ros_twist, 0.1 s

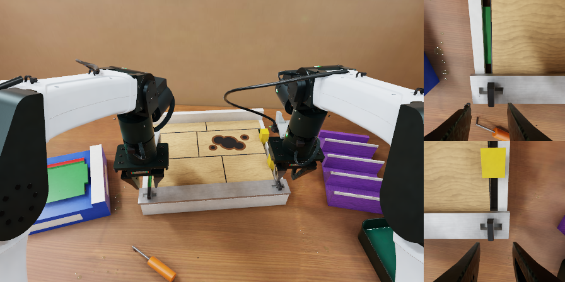R 399 -158 97, 3 2 -100, 12 -99 -2, 36. L 362 147 91, -1 1 -100, 13 -99 -1, 36. Camera -19 8 590, 72 0 -69, 3 -100 3

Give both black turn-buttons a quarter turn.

right_twist: {linear: {x: 0.016, y: 0.004, z: -0.009}, angular: {x: -0.04, y: 0.09, z: 0.01}}
right_gripper: {position: 0.035}
left_twist: {linear: {x: -0.005, y: 0.004, z: 0.001}, angular: {x: 0.00, y: 0.00, z: 0.00}}
left_gripper: {position: 0.035}
